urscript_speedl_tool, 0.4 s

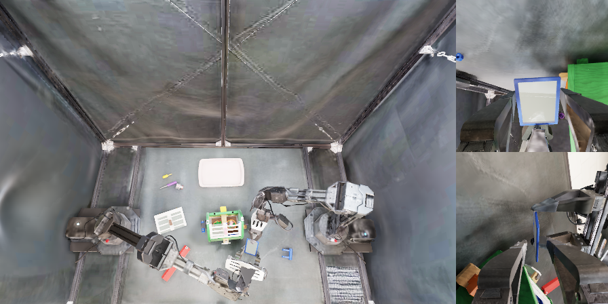R 135 1137 156, -13 72 -69, -31 -69 -66, 22. L 124 1173 116, 31 68 66, -94 13 31, 50. Camera 1243, 2 90 44, 100 -3 0

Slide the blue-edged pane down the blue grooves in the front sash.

speedl(in_tool([0.000, -0.001, -0.001, -0.01, -0.02, 0.03]), a=5) # right
rq_move(255) # right
speedl(in_tool([0.000, 0.001, 0.001, -0.01, 0.00, 0.00]), a=5) # left
rq_move(229) # left
